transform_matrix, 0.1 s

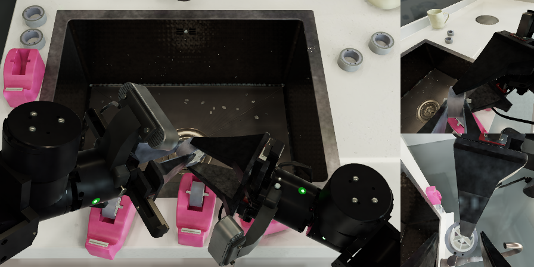R 252 -16 173, 49 87 5, 9 -11 99, 51. L 249 11 186, 45 -80 -41, -87 -49 0, 18. Camera -22 -2 686, 51 -2 -86, -3 -100 1
right matrix: -0.868 0.088 0.489 0.252 0.480 -0.106 0.871 -0.016 0.129 0.990 0.050 0.173; gripper: 0.051
left matrix: 0.202 -0.872 0.446 0.249 -0.356 -0.490 -0.796 0.011 0.912 0.002 -0.409 0.186; gripper: 0.018

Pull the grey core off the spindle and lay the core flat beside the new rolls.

right matrix: -0.864 0.084 0.497 0.256 0.487 -0.111 0.866 -0.010 0.128 0.990 0.055 0.175; gripper: 0.050
left matrix: 0.203 -0.872 0.446 0.249 -0.356 -0.490 -0.796 0.011 0.912 0.003 -0.409 0.186; gripper: 0.003
